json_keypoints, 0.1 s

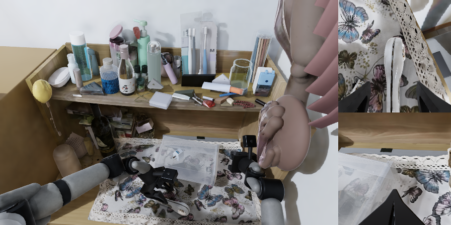R 586 -207 129, 85 29 -45, 23 -96 -18, 0. L 420 36 79, -22 -64 -74, -95 32 0, 52. Camera 29 19 803, 76 4 -65, 7 -100 2
{"right": {"points": [484.4, -241.0, 183.1, 583.8, -197.2, 131.1, 588.4, -216.4, 127.6]}, "left": {"points": [445.6, 112.4, 167.5, 385.8, 47.7, 78.6, 453.4, 24.4, 78.7]}}

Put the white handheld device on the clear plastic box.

{"right": {"points": [484.4, -241.0, 183.2, 583.9, -197.3, 131.3, 588.4, -216.5, 127.8]}, "left": {"points": [444.7, 110.1, 159.5, 385.5, 45.2, 70.4, 452.5, 22.2, 70.8]}}
